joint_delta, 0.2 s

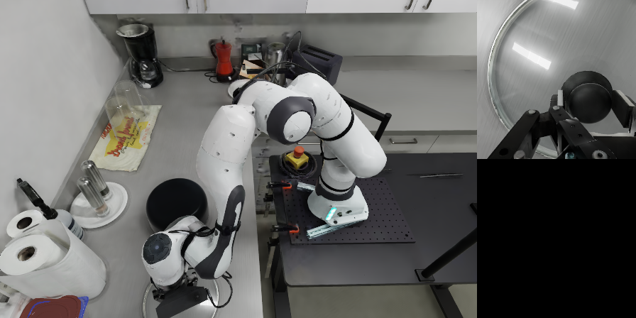R joints 13 43 17 -109 -24 148 112, 531 312 50, -1 0 -100, 91 41 -1, 54. Camera 349 607 1000, -1 -68 -73, -100 2 0

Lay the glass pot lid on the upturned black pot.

R498493502495502498499459
